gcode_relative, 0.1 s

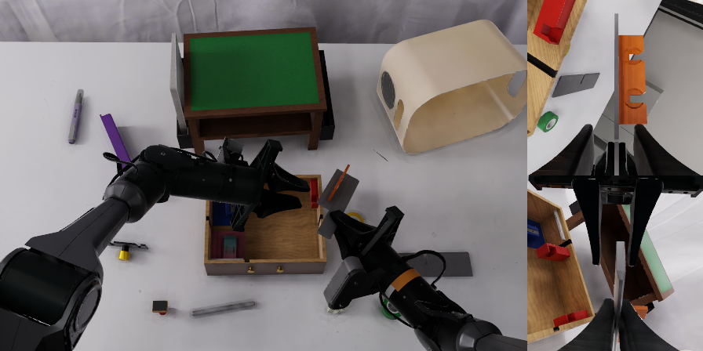R 325 -98 159, 78 59 -19, 46 -34 82, 4. L 371 -35 158, 7 -90 -43, 46 -35 82, 27. Camera -9 8 972, 45 1 -89, 2 -100 0

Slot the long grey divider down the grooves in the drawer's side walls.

T1 G91 G1 X-0.3 Y-0.2 Z0.0 A0.0 B0.0 C0.0 S0.0
T2 G91 G1 X0.0 Y0.0 Z0.0 A0.0 B0.0 C0.0 S27.7
